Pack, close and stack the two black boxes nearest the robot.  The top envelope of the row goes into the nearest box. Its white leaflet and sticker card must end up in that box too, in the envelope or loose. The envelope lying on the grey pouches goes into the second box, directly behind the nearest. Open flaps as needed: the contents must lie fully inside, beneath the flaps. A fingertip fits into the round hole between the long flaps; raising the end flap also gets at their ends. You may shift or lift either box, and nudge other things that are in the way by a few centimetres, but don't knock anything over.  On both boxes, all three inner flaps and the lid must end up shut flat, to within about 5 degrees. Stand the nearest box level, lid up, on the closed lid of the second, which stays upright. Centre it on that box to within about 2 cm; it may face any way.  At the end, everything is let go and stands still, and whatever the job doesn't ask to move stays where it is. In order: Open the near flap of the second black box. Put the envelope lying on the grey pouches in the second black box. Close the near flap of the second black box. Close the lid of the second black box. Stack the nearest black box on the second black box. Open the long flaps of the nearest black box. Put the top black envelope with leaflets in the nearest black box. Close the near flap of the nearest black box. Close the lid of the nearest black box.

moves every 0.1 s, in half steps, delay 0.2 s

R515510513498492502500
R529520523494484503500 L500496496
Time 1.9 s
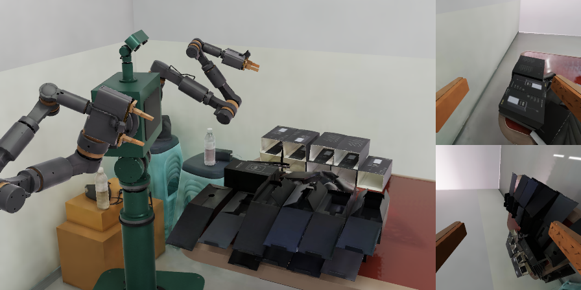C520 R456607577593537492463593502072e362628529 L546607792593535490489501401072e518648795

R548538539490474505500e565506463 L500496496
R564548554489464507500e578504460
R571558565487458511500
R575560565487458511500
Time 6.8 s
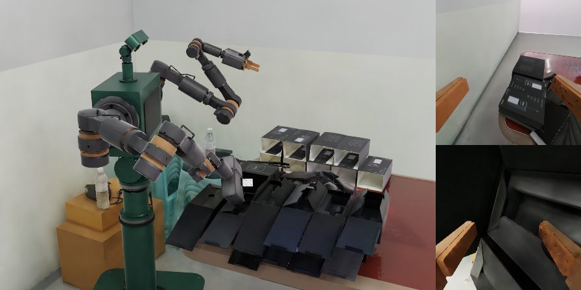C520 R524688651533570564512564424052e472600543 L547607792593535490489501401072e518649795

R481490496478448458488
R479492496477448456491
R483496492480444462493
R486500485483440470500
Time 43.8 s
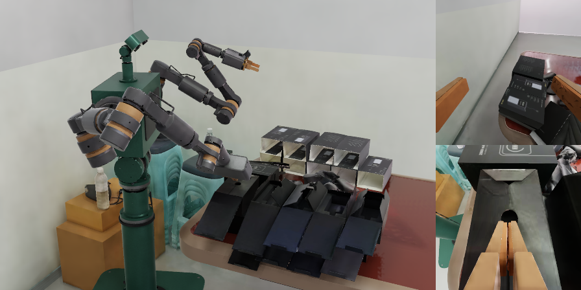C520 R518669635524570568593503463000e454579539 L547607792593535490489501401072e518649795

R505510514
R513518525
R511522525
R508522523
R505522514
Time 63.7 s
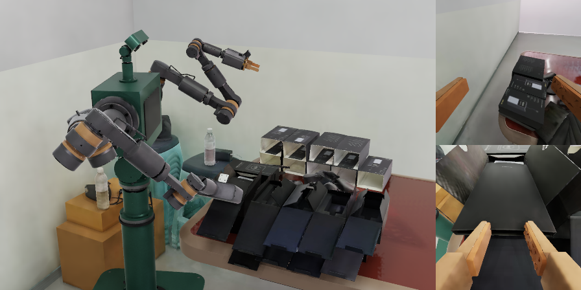C520 R512672612530553579593503463028e433588525 L547607792593535490489501401072e518649795

R511502529
R511500527
R508500523
R508500519
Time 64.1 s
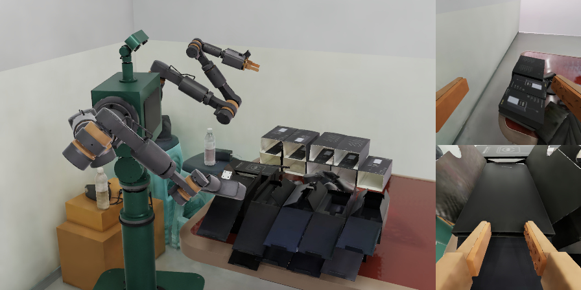C520 R514672618530553579593503463029e438588527 L547607792593535490489501401072e518649795

R503488508
R500476496
R506474503486500497512
R513480513470502497512
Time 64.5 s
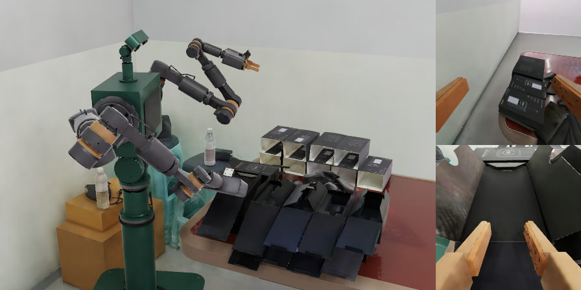C520 R515670620530553580593503463029e440585530 L547607792593535490489501401072e518649795

R519474524459502494519
R521470528455502493514
R521470528455502493519
R521472526455502495512
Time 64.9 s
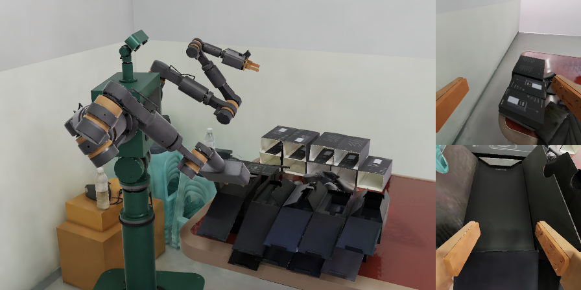C520 R519665624533571562592491461055e442569543 L547607792593535490489501401072e518649795

R514480521465502495511e507410630
R509486513476500496506
R505494506488500499500
R502496502
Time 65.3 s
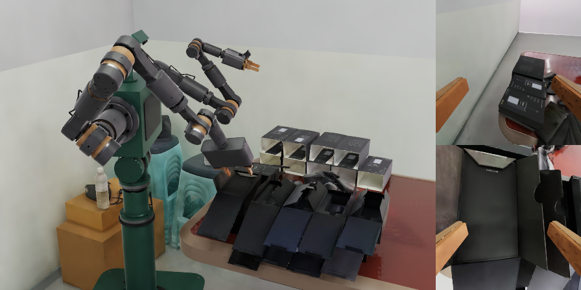C520 R521661628536584541591479464072e445551565 L547607792593535490489501401072e518649795

hold
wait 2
R518508496
R533516493
R528522495
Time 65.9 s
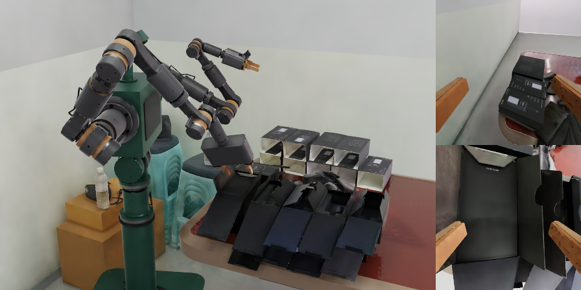C520 R523661628536584540591478464072e446549569 L547607792593535490489501401072e518649795

R518524496
R506526499
R500528500
R486514505
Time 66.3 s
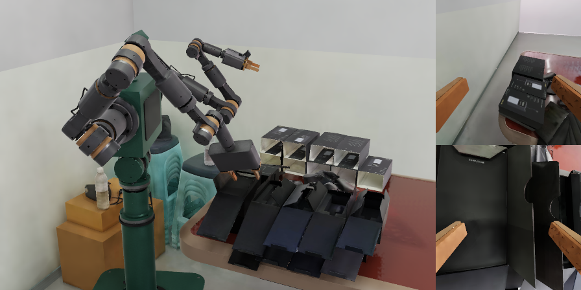C520 R528666627537584539591477464072e451552568 L547607792593535490489501401072e518649795

R475500511
R471492511503500506486
R471490511505500512486
R473500511508500515482
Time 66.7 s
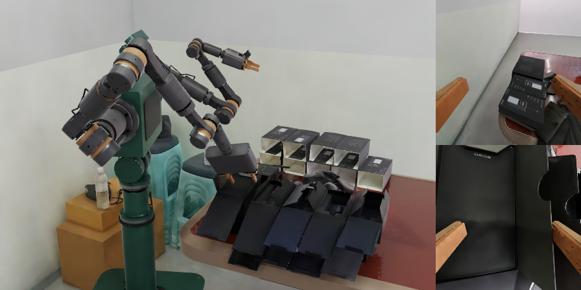C520 R524668628535584540591479464069e452553567 L547607792593535490489501401072e518649795

R473512511508500519487
R479526508508500521487
R486536505508500521491
R492530501506500516495
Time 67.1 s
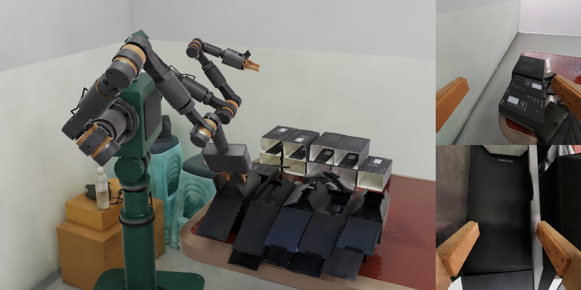C520 R517669631523586546593495464045e452553569 L547607792593535490489501401072e518649795

R498522498503500510500
R502490498
R504462498
R506442499
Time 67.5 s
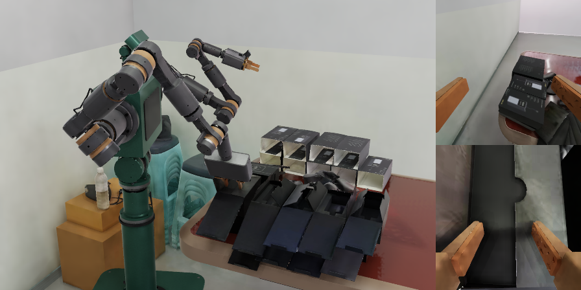C520 R516673631515586549593505463041e455554570 L547607792593535490489501401072e518649795

R504434500
R490450505
R475468511
R455480517
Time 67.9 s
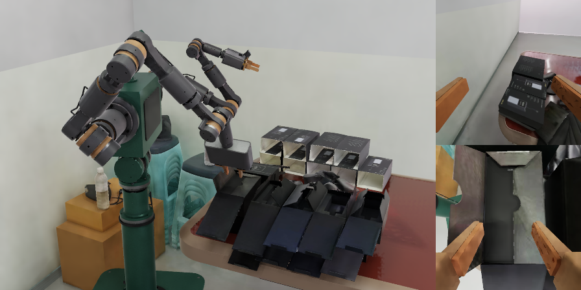C520 R516661631516586549593504463041e449549573 L547607792593535490489501401072e518649795

R444484522
R458502518
R477520510
R490534503
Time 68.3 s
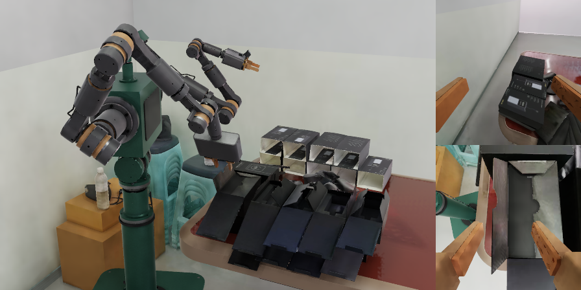C520 R506658635515586548593504463041e443546574 L547607792593535490489501401072e518649795

R498542500
R514528495
R525508489
R533496487
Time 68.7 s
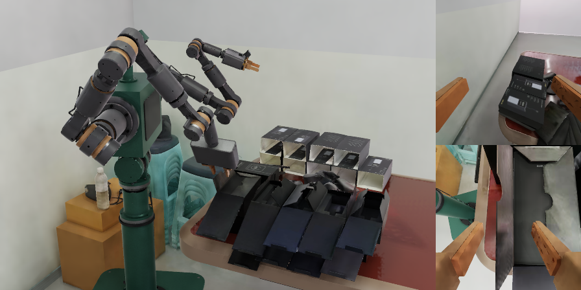C520 R506666635515586548593504464041e447548572 L547607792593535490489501401072e518649795

R533494487
R535498486500500498500
R537502486498500496500
R535512486e521510506
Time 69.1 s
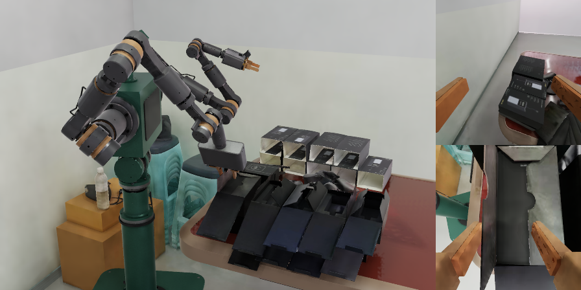C520 R513665632516586548593504463041e450550572 L547607792593535490489501401072e518649795

R531522489498500496500
R523532492
R517538492
R508534495
